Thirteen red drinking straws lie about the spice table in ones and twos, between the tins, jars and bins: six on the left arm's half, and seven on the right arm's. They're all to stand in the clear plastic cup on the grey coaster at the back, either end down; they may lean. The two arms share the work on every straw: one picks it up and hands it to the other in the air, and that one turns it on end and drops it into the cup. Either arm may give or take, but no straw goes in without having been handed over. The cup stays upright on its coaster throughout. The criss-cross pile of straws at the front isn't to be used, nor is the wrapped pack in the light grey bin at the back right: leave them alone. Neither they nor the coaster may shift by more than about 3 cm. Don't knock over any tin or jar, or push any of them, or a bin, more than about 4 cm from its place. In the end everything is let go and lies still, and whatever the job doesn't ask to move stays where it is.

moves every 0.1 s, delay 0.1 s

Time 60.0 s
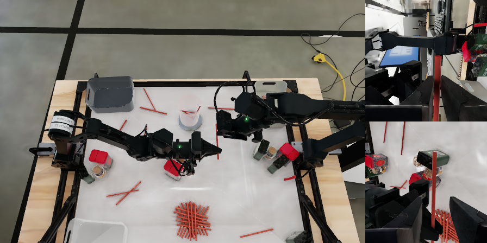C565 R534707337439580500579561503025 L531710324600504498496600497006

R521506523506484493500 L488491515486501498495
R518509526506482493500 L487492517484501498495
R516513526506482493500 L487494519484501498495
R513517526505483493500 L487495520484502498495
R510517527506483494500 L488497520484502499495
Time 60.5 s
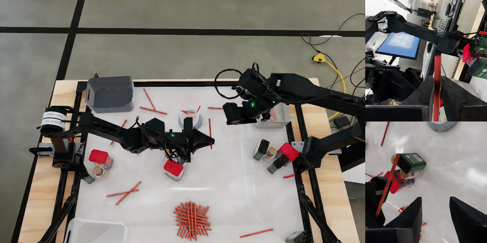C565 R543711349450586492581550532025 L525707333600501496498596471006

R508520527506483494500 L489499521484501499495
R506521526506483493500 L489498521484501498495
R504522526506483493500 L489499521484502498495
R503522525506483493500 L490499521484502498495
R502524524506483493500 L491502521484502499495
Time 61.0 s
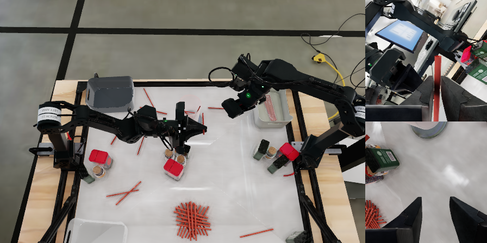C565 R546720361462592487573538556025 L520707343600499495499585447006

R501526523505483493500 L491502521484501499495
R499526524505483493500 L491503521484501499495
R499526524506483493500 L491503522484501498495
R498526523506483493500 L492504522484502498495
R498527522506483493500 L492504521484502498495
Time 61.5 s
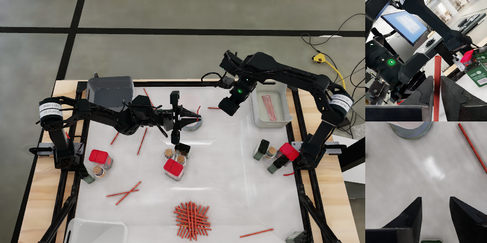C565 R546732373477596487557524579025 L516708354600495495499567425006

R497528521506483493500 L492505521484502499495
R497529521506483493500 L493504522484501499495
R496530520506483494500 L493506522484501499495
R496530518506483493500 L494506522484501498495
R497530516506484493500 L495506521485501498495
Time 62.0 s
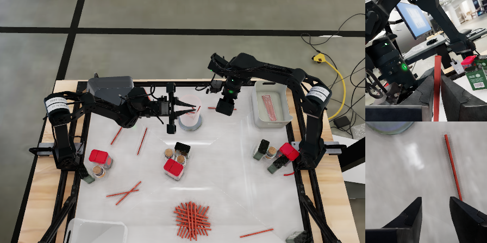C565 R544746383491599491533511594025 L512711365600492496499543410006

R497528513505485494500 L496506519486502498495
R499520509503489496500 L497504512490501499495
R499517505502492497500 L498505511492501499495
R499516504502494497500 L498505511492501499495
R500516504502494497500 L499504512492500499495
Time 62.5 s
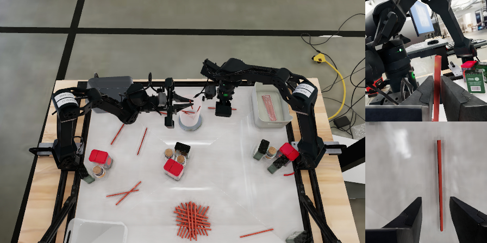C565 R543757388500600497513503599025 L511715372599490496499524403006

R500512503502495498500 L499503509493500499495
R499507501501497499500 L500501504497501499495
R500507500 L500502503497501499495
R500507500 L501502503497500499495
R501508500 L501502503497500500495
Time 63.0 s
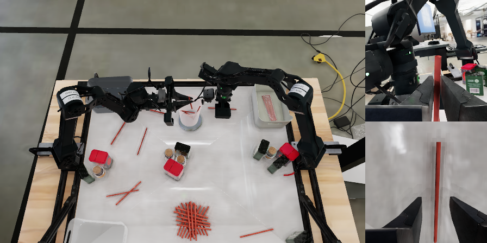C565 R543761390502600499508501600025 L510717375599489496498514401006

R501507500 L501502503497500500495
R500507500 L501502503497500500495
R500506500 L501502504
R501506500 L500501503498500499495
R501504499
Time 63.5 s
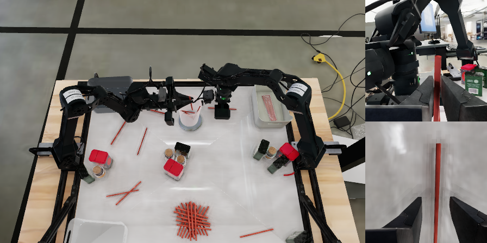C565 R543764390502600499508501600025 L511719377599489497498509400006

R500503499
hold
hold
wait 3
R501501499500500500474 L500499500500501500529
R501501500500500500474 L500499500500500500529
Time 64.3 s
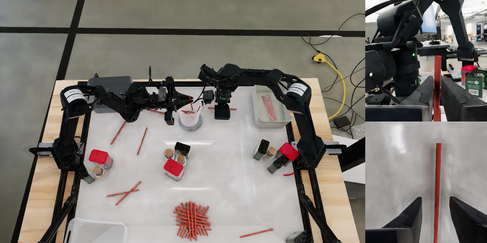C565 R543764390502600499508501600020 L511719377599488497498508400009

R501501499500500500486 L501500499500500500522
hold
hold
hold
hold
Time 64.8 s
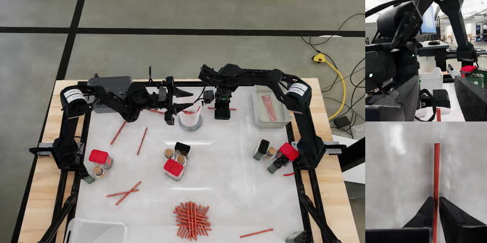C565 R543764390502600500508500600004 L511718377599488497498508400033

R501496499 L500500499504500500500
R500491499 L500499498508500500500
R499484498498504501497 L500499496512499501500
R497479497497509504497 L500499494515499501500
R497478494495514505497 L501499492517499501500
R495478493495516507497 L501498491517499501500
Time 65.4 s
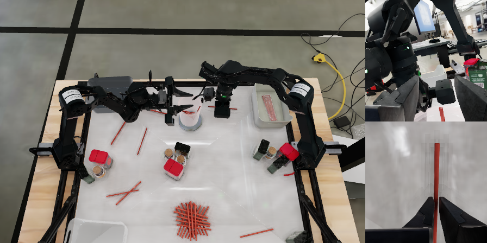C565 R543758388500600496515504599004 L511718375599490496499526403033

R494477490494517507497 L500498491516498501500
R494477488494518507497 L500499490516498501500
R494476487494518507497 L500498490516498501500
R493476485494518508497 L501499488516499501500
R492476484494518507497 L500500486517499501500
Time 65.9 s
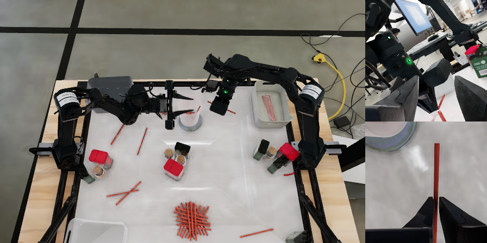C565 R540747383486598489543516589004 L511718370600493495499552415033

R492476483494518507497 L500500486517498501500
R491475482494518507497 L500499484516498501500
R491475481494518507497 L500500484516499501500
R491475480494518507497 L500500483516499501500
R491475479494518508497 L500499482516498501500
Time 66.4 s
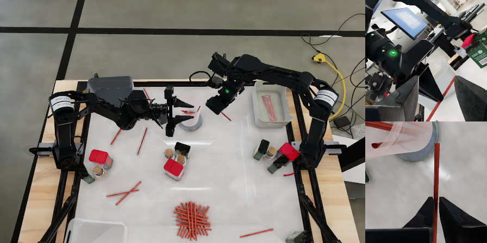C565 R535735373469594486568532567004 L511717362600496494499576435033

R490475477494517508497 L501500480516498501500
R489475477494518507497 L501499479517498501500
R488475476493518507497 L501500478517499501500
R488475475494518507497 L501500477516499502500
R488477476494518507497 L503498477516498502500
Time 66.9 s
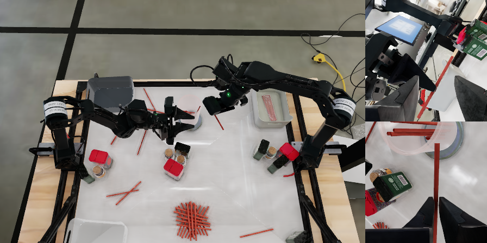C565 R529724363456589489579545542004 L511717352600499495499590457033

R488477477494517507497 L504497477516498501500
R493487487496511504497 L503498486510499500500
R494488488496511505497 L507492488510499500500
R493486485495514506497 L512487486513499501500
R488483483494517507497 L516484487516499501500
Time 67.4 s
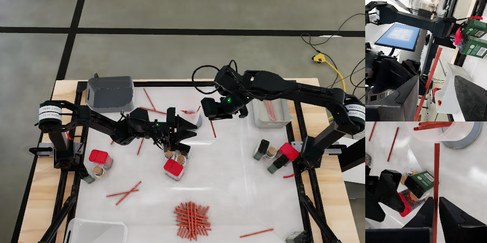C565 R525716354445583494582555519004 L514715343600501497498598478033

R486484487495516506497 L517484492516498501500
R487487493497511505497 L515487497512498501500
R489489496498507503497 L512489499507499500500
R494494499499503501497 L507495500
R498497500 L503498500
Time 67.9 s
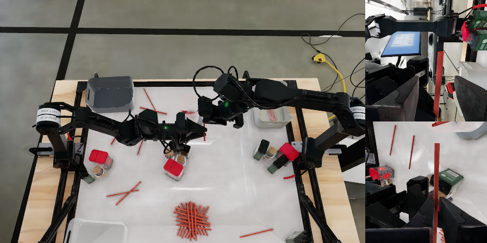C565 R518710349438579501579562499004 L521709340600503499497600499033

hold
hold
hold
hold
L500500499500500500467
L500500500500500500467
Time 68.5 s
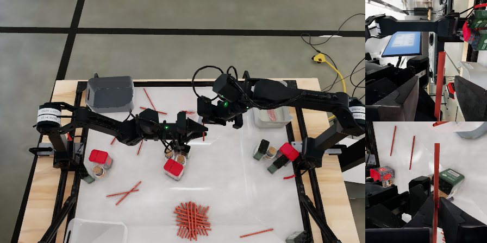C565 R518709349439579501579561498004 L521709340600503499497600499021

L500500500500500500480
L500499500500500500495
L500500499500500500495
L500500500500500500495
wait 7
R504497500500500500523
R508493500500500500523
R514491495501497500517 L498499501498501500496
